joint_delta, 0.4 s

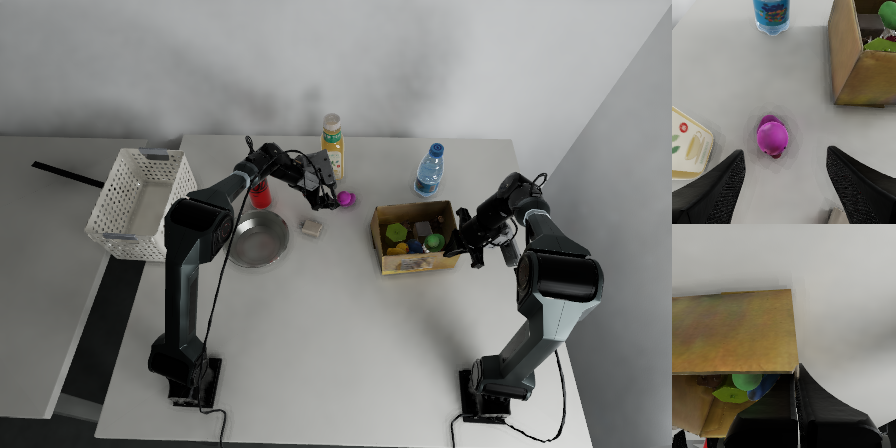R joints -8 101 -64 28 68 63, 286 -244 92, -8 43 -90, -99 -12 3, 3. L joints -16 127 -95 -51 50 88, 452 41 74, 17 -65 -74, -97 -26 0, 71. Camera -167 -8 939, 52 3 -85, 5 -100 -1

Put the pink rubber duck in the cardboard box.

R500500500500500500497 L515512503473495527501
